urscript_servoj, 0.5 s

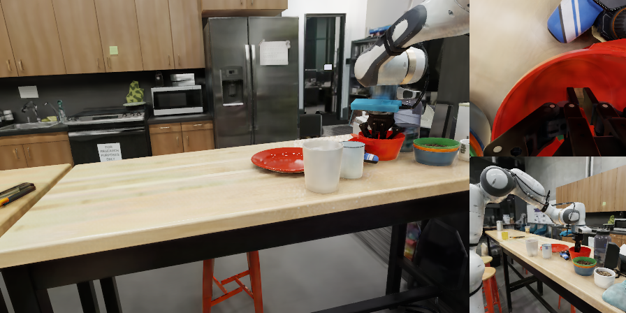R joints -12 12 -18 -109 6 122 48, 537 -292 28, 2 1 -100, 99 15 2, 13. Camera 22 625 307, 80 -53 -28, -57 -82 -6
servoj([-0.2181, 0.2117, -0.3091, -1.9037, 0.1035, 2.1289, 0.8415])
rq_move(217)

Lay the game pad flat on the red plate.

servoj([-0.2236, 0.1953, -0.3077, -1.9192, 0.1070, 2.1385, 0.8613])
rq_move(174)
